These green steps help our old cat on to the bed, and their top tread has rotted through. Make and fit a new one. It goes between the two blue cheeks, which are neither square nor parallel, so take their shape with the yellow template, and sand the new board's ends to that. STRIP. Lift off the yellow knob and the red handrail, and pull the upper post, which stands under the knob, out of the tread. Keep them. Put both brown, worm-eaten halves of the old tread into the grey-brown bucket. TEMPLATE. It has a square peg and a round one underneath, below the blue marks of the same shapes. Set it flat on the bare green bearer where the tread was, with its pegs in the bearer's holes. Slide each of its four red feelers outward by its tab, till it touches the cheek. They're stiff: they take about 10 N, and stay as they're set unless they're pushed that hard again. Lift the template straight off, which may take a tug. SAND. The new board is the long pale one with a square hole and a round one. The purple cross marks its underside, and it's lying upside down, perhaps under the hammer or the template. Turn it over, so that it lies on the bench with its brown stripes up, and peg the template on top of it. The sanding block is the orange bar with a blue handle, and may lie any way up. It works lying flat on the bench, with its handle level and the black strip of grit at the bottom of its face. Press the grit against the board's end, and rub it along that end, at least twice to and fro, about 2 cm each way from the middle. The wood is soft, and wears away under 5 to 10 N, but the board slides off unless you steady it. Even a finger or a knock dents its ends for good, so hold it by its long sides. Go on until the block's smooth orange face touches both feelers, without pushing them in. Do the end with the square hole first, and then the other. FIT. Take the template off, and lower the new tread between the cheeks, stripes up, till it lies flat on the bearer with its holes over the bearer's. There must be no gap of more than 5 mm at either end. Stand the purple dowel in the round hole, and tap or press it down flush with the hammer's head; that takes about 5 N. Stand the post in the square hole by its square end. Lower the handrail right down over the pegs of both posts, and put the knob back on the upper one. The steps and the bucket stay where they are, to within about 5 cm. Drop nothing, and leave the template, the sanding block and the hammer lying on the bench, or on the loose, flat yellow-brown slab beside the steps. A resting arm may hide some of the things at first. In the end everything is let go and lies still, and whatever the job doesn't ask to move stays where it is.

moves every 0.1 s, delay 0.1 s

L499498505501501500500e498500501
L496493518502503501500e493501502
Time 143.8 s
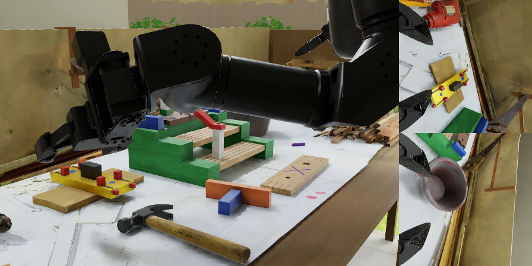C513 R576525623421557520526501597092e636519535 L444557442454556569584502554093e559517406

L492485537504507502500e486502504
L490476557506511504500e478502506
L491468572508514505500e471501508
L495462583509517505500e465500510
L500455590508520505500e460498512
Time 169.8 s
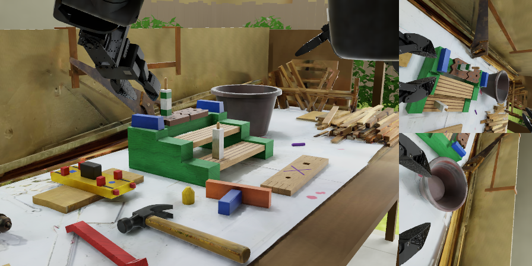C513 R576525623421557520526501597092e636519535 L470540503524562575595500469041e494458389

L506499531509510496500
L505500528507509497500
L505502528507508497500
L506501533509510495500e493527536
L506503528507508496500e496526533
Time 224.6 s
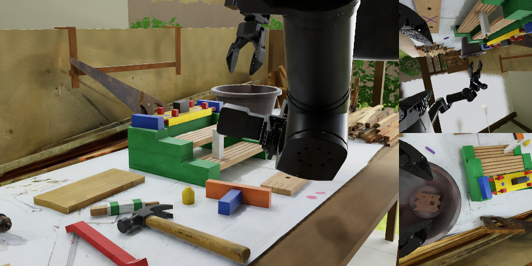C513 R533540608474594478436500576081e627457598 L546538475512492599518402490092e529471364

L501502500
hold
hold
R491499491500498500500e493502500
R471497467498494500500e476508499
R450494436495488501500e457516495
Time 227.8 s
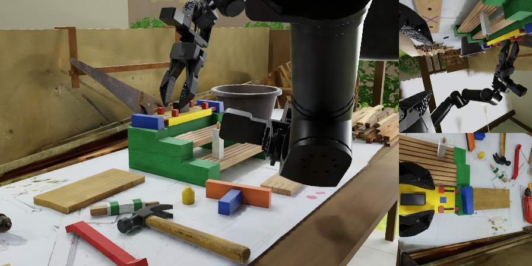C513 R482552537472588463419499559043e579474577 L546539475511491599518402489092e531473364

R499506497499497500500
R498503496500494500500
R498501494500490500500
R496499495501489501500
R496498496500493501500
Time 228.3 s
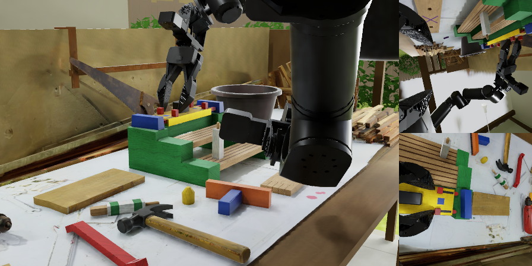C513 R482554536477588459413500549043e577474575 L546539475511491599518402489092e531473364

R496497493500494501500
R496496491499492501500
R495496489499490501500
R494495487499490502500
R495495488499493502500
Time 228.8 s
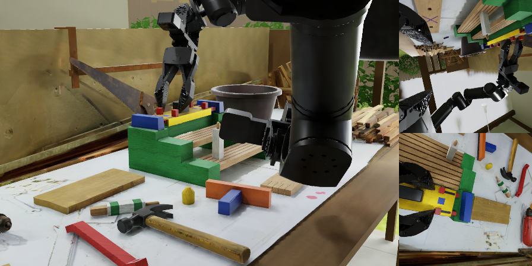C513 R481554536482589457408500538043e575472574 L546539475511491599518402489092e531473364

R496495488499501501500
R495495486499506501500
R495494486498503502500
R496494488498508502500
R496495487498516501500
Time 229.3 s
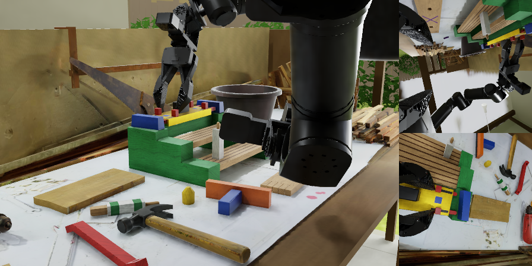C513 R480554535479589459410499544042e574473573 L546539475511491599518402489092e531473364

R497494486498514502500
R497494487498511502500
R498494488497502501500
R497494487498493501500
R496495488499485501500
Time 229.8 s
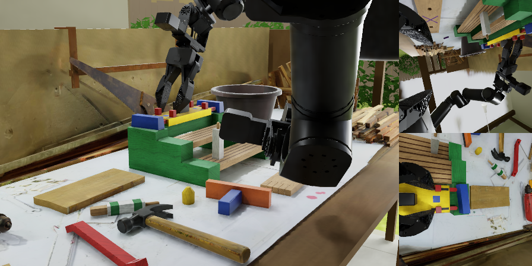C513 R480554534471589463420499560043e577475574 L546539475511491599518402489092e531473364

R495495489499480501500
R496496490499487501500
R497496490499496501500
R497495490
R497495490
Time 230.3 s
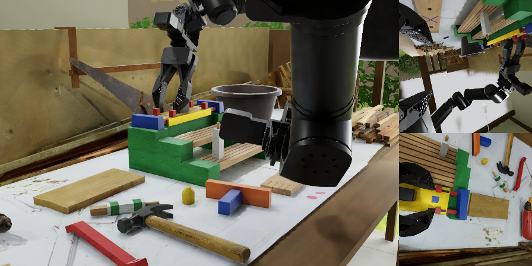C513 R479554534478589459411499546042e574473573 L546539475511491599518402489092e531473364

R497495490
R497495490
R497495490
R497495490
R497495490
R497495490
R497495490
R497495490
R497495490
R497495488499506501500
R497494487498513501500
R498493487498507502500
R498494488
R497494488498491501500
R497494488498483501500
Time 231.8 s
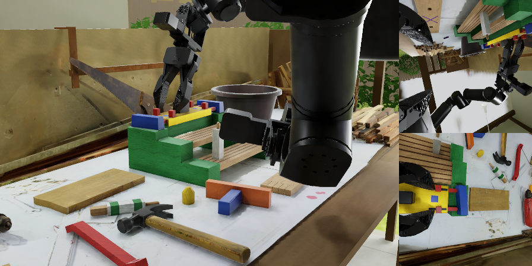C513 R479554533474589462416499555042e575474573 L546539475511491599518402489092e531473364

R497494489499488501500
R497495489499495501500
R497495488498497501500
R497495489498498501500
R497495489
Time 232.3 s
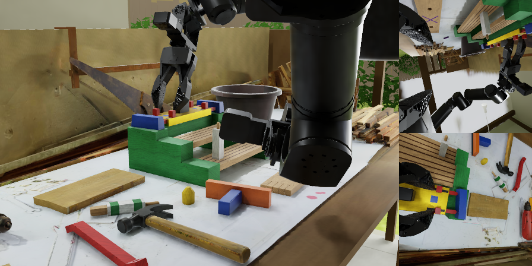C513 R479554533479589459411499545042e573473572 L546539475511491599518402489092e531473364

R497495489
R497495489
R497495489
R497495489
R497495489
R497494489
R497494489
R497495489
R498495491499499501540
R499496494499501501540
R499496496499501501540
R501498501500502500523
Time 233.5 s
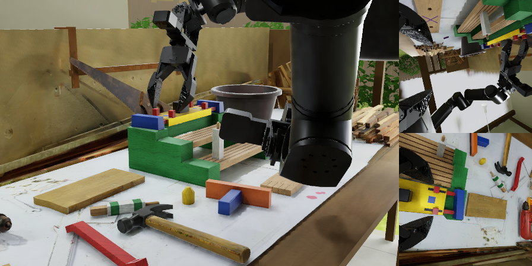C513 R479553531478588458411499546075e573473572 L546539475511491599518402489092e531473364

R502501505500503499511
R502500503
R501496502
R500492501
R499489499
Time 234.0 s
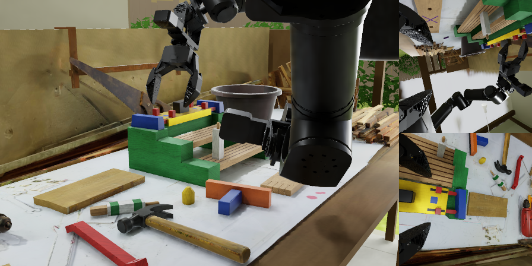C513 R480553533477588459412500548092e574473573 L546539475511491599518402489092e531473364

R499488500
R499493500
R499496500
hold
hold
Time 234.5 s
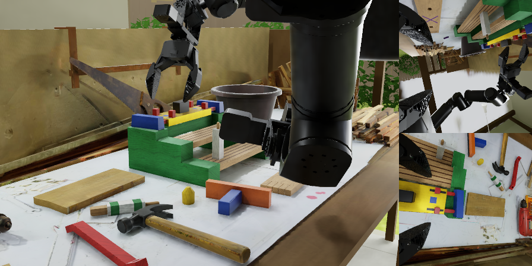C513 R479550533477588459412500548092e574471574 L546539475511491599518402489092e531473364

R501498498e501499502
R506495493500499502500e505497506
R512493487500497503500e510495512
R522493480500494503500e513493515
R531492474499493503500e517491518
R541493471499493503500e520489520
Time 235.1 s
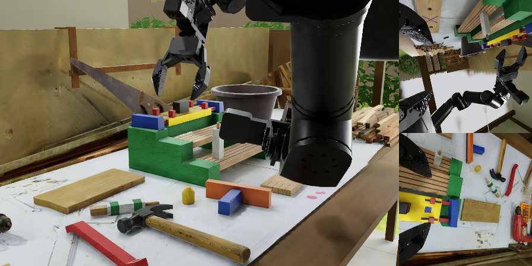C513 R486547526476587457410497544092e579469579 L546539475511491599518402489092e531473364

R549494471499493502500e522489520
R555495470498493500500e522489518
R555496472497494499500e521490516
R551496477498495499500e519491513
R541497483499496499500e515493510
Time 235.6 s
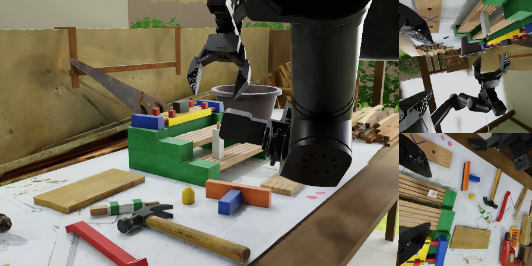C513 R511544511479585451406497534092e589464587 L546539475511491599518402489092e531473364

R526498489e509496505
R510499496e504498502
R502500500
hold
hold
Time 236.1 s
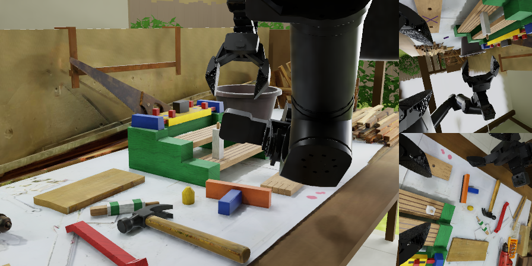C513 R520544507481584450405498532092e594464590 L546539475511491599518402489092e531473364

hold
R508510504501502499500e506506501
R530536511503507497500e523520503
R561564516506512495500e544536504
R591577516508514492500e559542502
R605568510508513491500e564537498
R596548504508509492500e557526495
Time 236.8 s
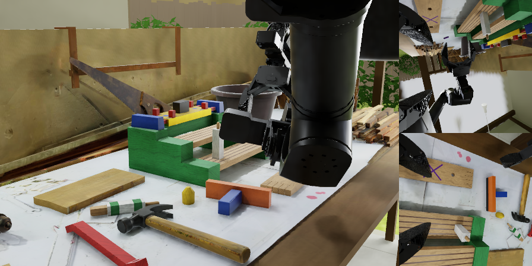C513 R544568516478591464413498548092e610475591 L546539475511491599518402489092e531473364

R566525499505505494500e538515495
R529508496e517505498
R506501498
hold
hold
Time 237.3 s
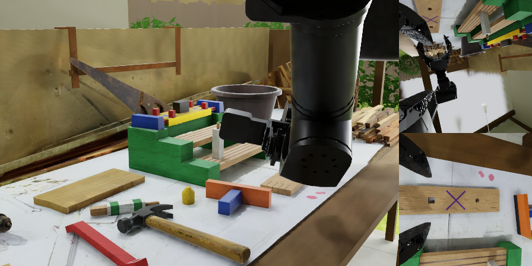C513 R566578517482594472416500554092e624481589 L546539475511491599518402489092e531473364

hold
R498509498e498503498
R496527495499499500500e492510494
R498532494e491512493
R503519497e495507495
R502505498
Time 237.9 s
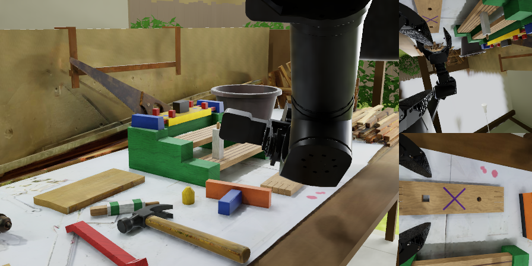C513 R565586516482594471416500554092e622484588 L546539475511491599518402489092e531473364

hold
hold
hold
R500500499500499501463
R500500499500500501463
R501501500500500500468
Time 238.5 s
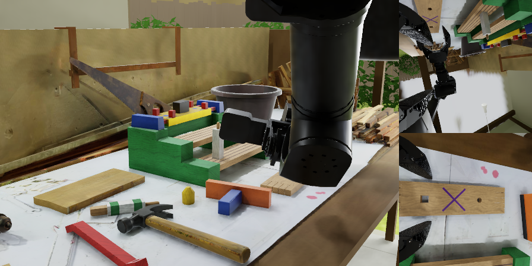C513 R565587515481594471415500553078e622484588 L546539475511491599518402489092e531473364

R501500500500500500485
R500500501501500500485
R500500501501500500485
R500494500
R500488500
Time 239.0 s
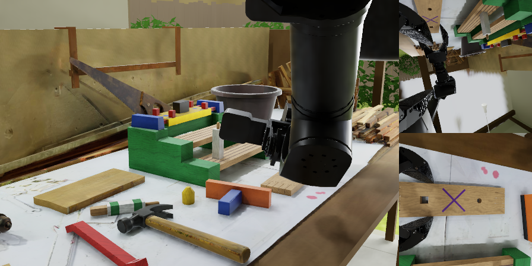C513 R565587515482594471415500553070e622484588 L546539475511491599518402489092e531473364

R498487499
R497487500496505496490
R500487499492511491490
R499487500492513490490
R501487499491513490490
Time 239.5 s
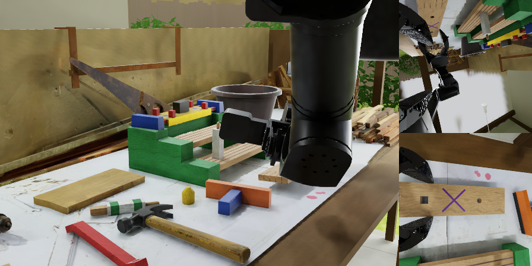C513 R567581514488593466421512561070e623483588 L546539475511491599518402489092e531473364

R501487498490513492490
R503489499490513492490
R505490497490513492490
R505490496489513492490
R506490496488513493490
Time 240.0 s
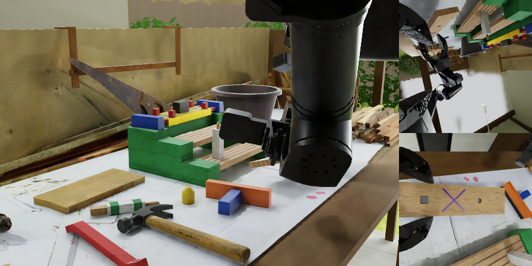C513 R569574512493587450441536572070e629482589 L546539475511491599518402489092e531473364

R507490497488513493490
R508491496488513494490
R507491496488513495490
R509491495487513495490
R509491495486513495490
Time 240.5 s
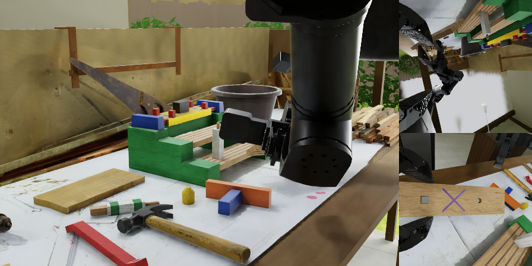C513 R572569509488574434463558572070e639478589 L546539475511491599518402489092e531473364

R509492495486512496490
R509492495487512497490
R509491494486513498490
R510491494486513498490
R511492494486512499490
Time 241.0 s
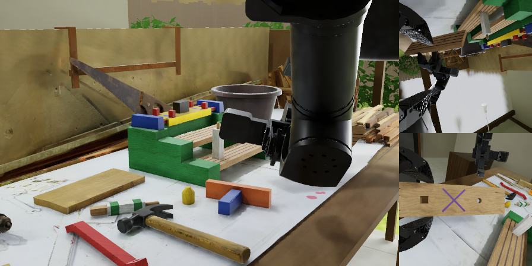C513 R575563506473556421481577561070e650474588 L546539475511491599518402489092e531473364

R510491493486512500490
R509491493486512500490
R508490493486512501490
R506489493486512502490
R506489493486512502490
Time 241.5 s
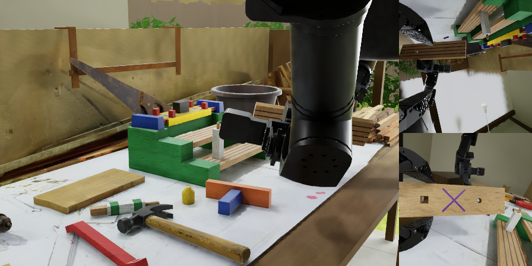C513 R577557504451531418490591541070e658472585 L546539475511491599518402489092e531473364

R503489494486513503490
R501489495486513504490
R499489494487512505490
R496490495487512506490
R494490496487512507490
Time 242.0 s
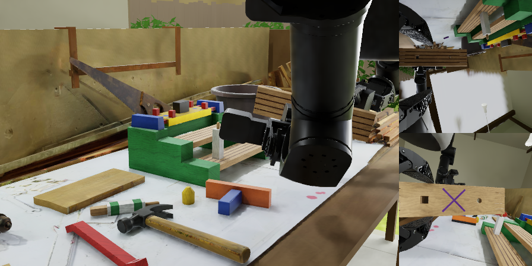C513 R576551503433509427488597522070e661475581 L546539475511491599518402489092e531473364

R493491496488512507490
R491492497493507504490
R490492497497502501490
R487490500
R486489501
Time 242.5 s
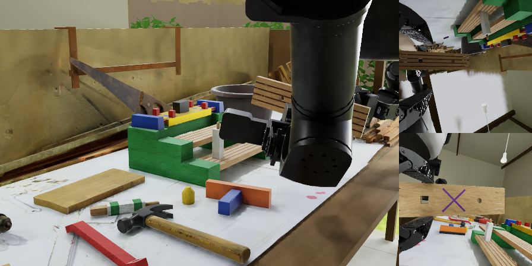C513 R571546502423494436483598511070e661482577 L546539475511491599518402489092e531473364

R488491501
R488490500
R487490498
R487489498
R487488498
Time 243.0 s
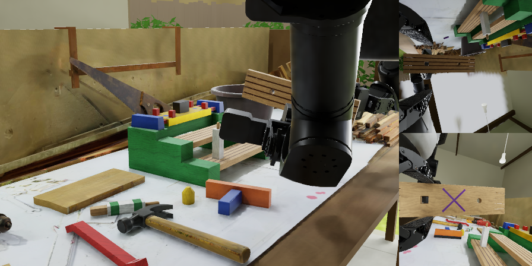C513 R566542502423494436483598511070e660481579 L546539475511491599518402489092e531473364

R490490498
R494494499
R498498500
hold
R499499500
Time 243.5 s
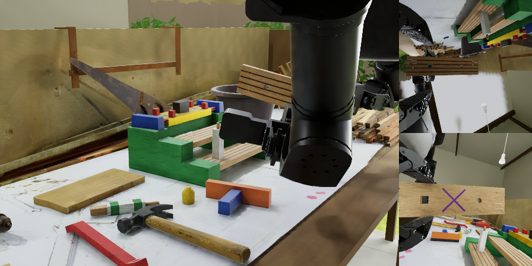C513 R563540502423494436483598511070e659481579 L546539475511491599518402489092e531473364

R499499500
R499498500
R499498500
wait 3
L501499515
L503498529
L503495529
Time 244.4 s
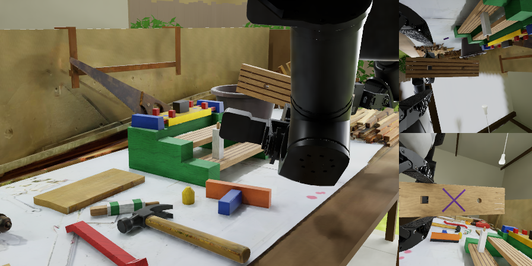C513 R562540502423493436482598511070e659481579 L546540479511492599518402490092e532475365

L503495529501499499500
L504496533
L503495529
L502495529
L504496532
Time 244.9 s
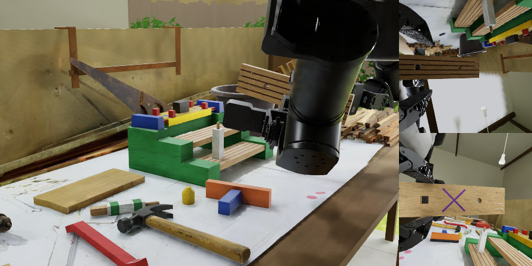C513 R562540502423493436482598511070e659481579 L548538494510492599518402490092e537483368

L504495529
L503496524
L502497521
L502497519
L502497516
